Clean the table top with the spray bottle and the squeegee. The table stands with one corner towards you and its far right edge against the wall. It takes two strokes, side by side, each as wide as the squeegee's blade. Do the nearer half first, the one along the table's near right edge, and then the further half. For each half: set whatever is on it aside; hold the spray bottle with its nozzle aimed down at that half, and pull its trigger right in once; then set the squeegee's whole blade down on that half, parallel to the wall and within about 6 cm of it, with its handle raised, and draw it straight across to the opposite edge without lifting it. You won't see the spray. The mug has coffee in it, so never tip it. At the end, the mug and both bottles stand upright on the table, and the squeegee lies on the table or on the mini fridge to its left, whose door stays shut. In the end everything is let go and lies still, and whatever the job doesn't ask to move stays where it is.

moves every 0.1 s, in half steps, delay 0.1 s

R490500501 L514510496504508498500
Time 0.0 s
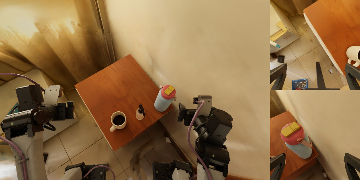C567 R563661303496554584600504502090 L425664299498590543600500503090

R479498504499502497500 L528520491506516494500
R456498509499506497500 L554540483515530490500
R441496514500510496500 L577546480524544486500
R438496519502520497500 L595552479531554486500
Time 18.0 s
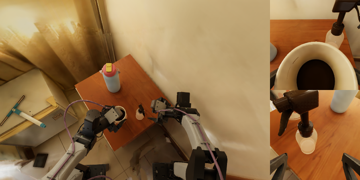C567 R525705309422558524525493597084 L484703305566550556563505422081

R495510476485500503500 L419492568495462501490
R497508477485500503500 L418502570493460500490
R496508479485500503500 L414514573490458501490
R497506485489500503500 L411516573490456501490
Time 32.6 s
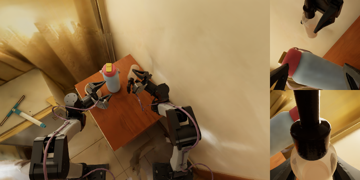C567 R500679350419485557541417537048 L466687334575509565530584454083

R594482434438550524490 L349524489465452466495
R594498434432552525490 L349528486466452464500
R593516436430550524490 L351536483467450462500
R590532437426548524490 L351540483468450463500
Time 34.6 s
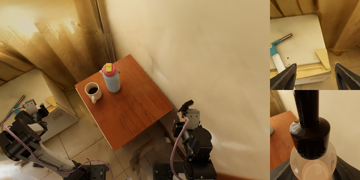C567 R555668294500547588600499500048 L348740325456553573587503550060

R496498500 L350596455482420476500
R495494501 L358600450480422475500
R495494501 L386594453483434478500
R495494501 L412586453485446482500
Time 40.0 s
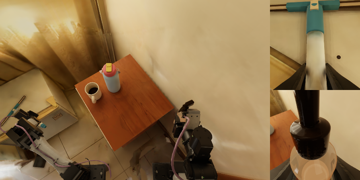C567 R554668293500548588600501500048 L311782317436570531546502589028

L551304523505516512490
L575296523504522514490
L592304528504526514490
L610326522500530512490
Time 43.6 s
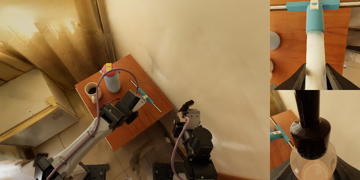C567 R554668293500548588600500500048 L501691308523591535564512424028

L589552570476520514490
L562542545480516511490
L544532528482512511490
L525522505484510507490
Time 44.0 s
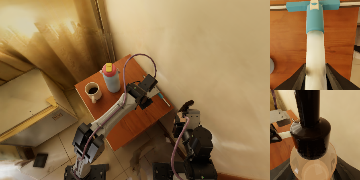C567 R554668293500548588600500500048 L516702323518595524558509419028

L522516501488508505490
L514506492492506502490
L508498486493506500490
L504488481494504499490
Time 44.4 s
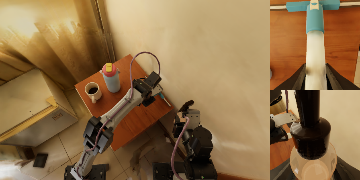C567 R554668293500548588600500500048 L519707326515597520556508418028

L505482484498504496490
L507482483498504496490
L506484485498504496490
L506484485498504496490
L506484485498504496490
L506484485498504496490
L506484485498504496490
L505484487
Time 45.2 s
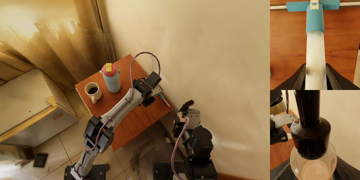C567 R554668293500548588600500500048 L519708325515597518556507418028

L503484490
L504484493
L503482495
L504482498
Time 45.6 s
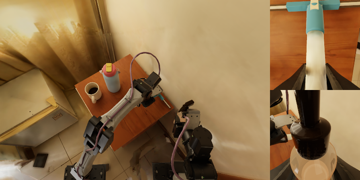C567 R554668293500548588600500500048 L518708325515598516556505417028

L504484498
L504482498
L504482498
L504482498
L504482498
L504482498
L503484499
L503484499
L503484499
L502486501
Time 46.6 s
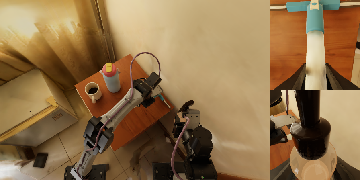C567 R554668293500548588600500500048 L519708324515598516555505417028

L502486501
L510500506504502498490
L522516510506502497490
L527530513506504497490
L528544516505502499490
L517558515501502503490
L509572512495500509490
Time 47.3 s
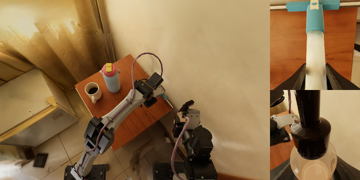C567 R554668293500548588600500500048 L522707325518596519554506416028

L500576504493500512490
L496566500493500512490
L475538492494498510490
L455522486496498511490
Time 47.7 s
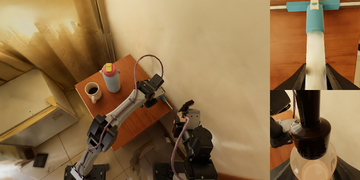C567 R554668293500548588600500500048 L523713325516597517553505416028

L436520474496498511490
L430506469498498508490
L415504460497498510490
L405508456497496510490
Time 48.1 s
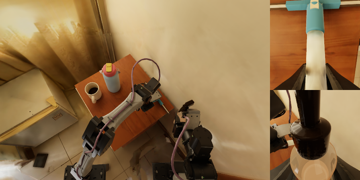C567 R554668293500548588600500500048 L516715319513598514552505415028

L403510453497498510490
L402510450495498509490
L402512450495498509490
L403514448495498509490
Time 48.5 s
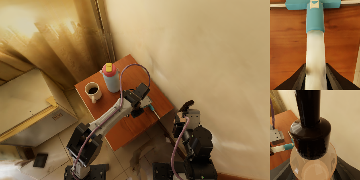C567 R554668293500548588600500500048 L504714312510599512553505415028

L402514445495498509490
L403514444495500509490
L402514441494500510490
L401514440493500512490
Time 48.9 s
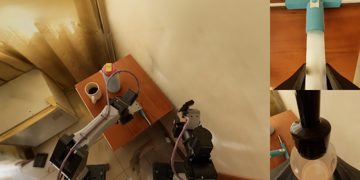C567 R554668293500548588600500500048 L490714303507599511553505415028

L400516437490500513490
L398516434489502515490
L397516431486502515490
L397516426486502515490
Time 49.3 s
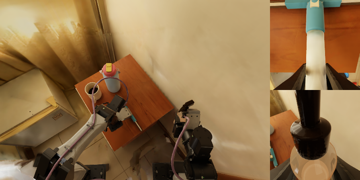C567 R554668293500548588600500500048 L476713294506599509553505415028

L395516425486502515490
L396518424486504515490
L397518422484504516490
L400518421484506516490
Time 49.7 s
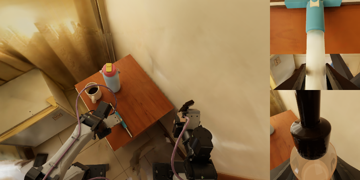C567 R554668293500548588600500500048 L461713284503600508553505415028

L400518421484508516490
L402518418481508517490
L404516419481508517490
L406516420479508516490
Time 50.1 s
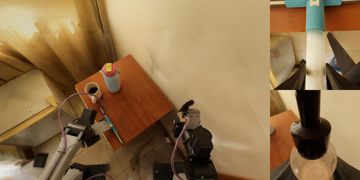C567 R554668293500548588600500500048 L447712276500600508553506415028

L416518426480506514490
L428518433481504512490
L468498460489504503490
L498476483497502494490
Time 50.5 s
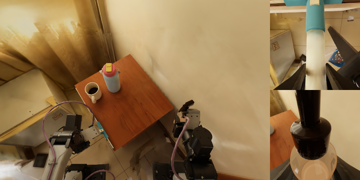C567 R554668293500548588600500500048 L436712269497600507554508416028

L513454494498504492490
L514434499499502490490
L534446513501506482490
L555464520501508475490
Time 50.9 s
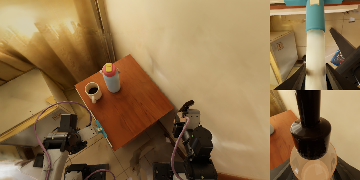C567 R554668293500548588600500500048 L436704271499599512553511416028

L586496543503514463490
L608516565508516451490
L621534586509512449490
L627540604513508450490
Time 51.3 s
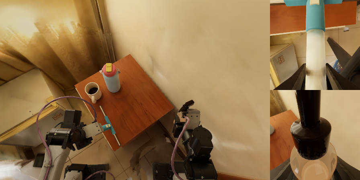C567 R554668293500548588600500500048 L445701275513598514546507412028

L627554608513506450490
L622562613516504449490
L612564609517502450490
L605562605521502452490
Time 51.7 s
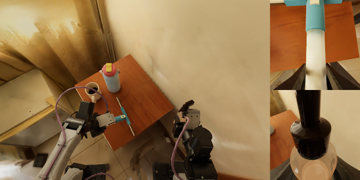C567 R554668293500548588600500500048 L463708289534592517541502409028

L587554585520502458490
L569546568518502464490
L548540549513500473490
L535540534509500480490
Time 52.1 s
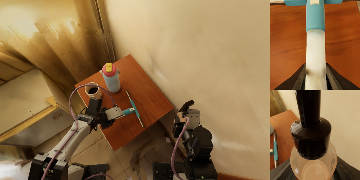C567 R554668293500548588600500500048 L476719303550583524540502408028

L524530519505500484490
L518522508500500488490
L514514504499500490490
L512514500498500492490
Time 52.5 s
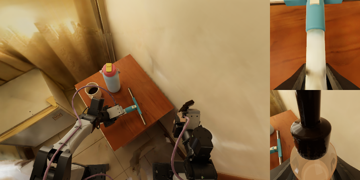C567 R554668293500548588600500500048 L478722306554580528540505408028

L509516496495500493490
L508518493495500493490
L509518492494502494490
L509518492494502494490
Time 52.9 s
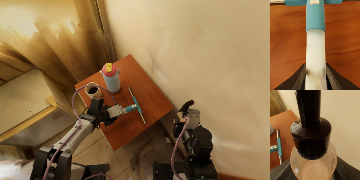C567 R554668293500548588600500500048 L479721307554579529540506409028

L509518492494500494490
L507518492494500494490
L507518492492500493490
L507518492494500494490
L507518492494500494490
L507518492494500494490
L507518492494500494490
L507518492494500494490
L506516494494500494490
L505510496496500495490
L503504499
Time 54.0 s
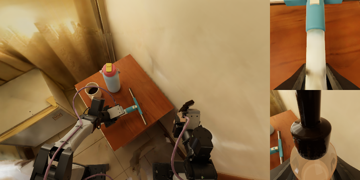C567 R554668293500548588600500500048 L480723306556579527540503408028

hold
hold
hold
hold
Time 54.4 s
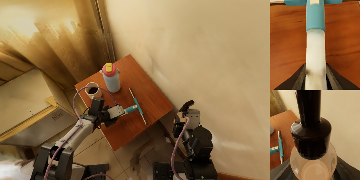C567 R554668293500548588600500500048 L480723306557578527540502408028

hold
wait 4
L498512503502500501490
L496526507502498504490
L495536504
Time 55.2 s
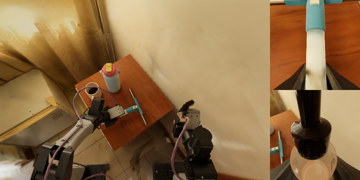C567 R554668293500548588600500500048 L480724306557578526540502408028

L494536503
L493530505503498506490
L494524506503498506490
L494516506503498506490
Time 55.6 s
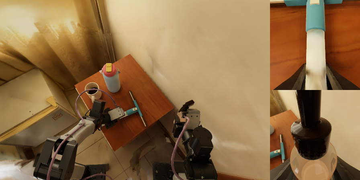C567 R554668293500548588600500500048 L480730305556579525540500408028

L491510504
L492508502500498504531
L490508501499498506531
L491508499499498506527
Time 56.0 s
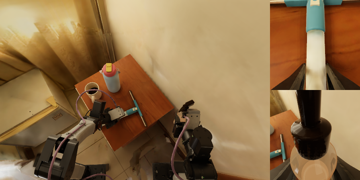C567 R554668293500548588600500500048 L480731305557578526540502408044

L492508498499498506500
L492508498499498506500
L492508498499498506500
L490508497497498505500
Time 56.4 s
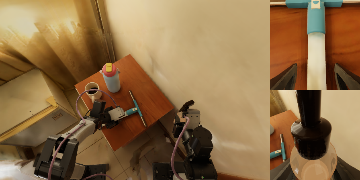C567 R554667293500548588600500500048 L480731306557578527540502408058

L483498490495496509500
L478488482491496511500
L475464483491496511500
L472440493495494509500
L465406517499490506500
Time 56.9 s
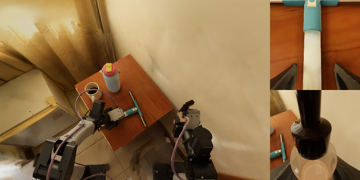C567 R554667293500548588600500500048 L479728304556579524540500408058

L460388530500486504500
L456376539499480502507
L455372541497476501507
L456372544494474499511
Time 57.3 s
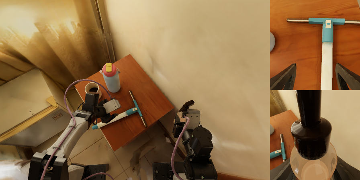C567 R554667293500548588600500500048 L475710312555577533547504412062

L456372548495470497507
L456372551494468494511
L455378553494468494507
L455384557492466493511
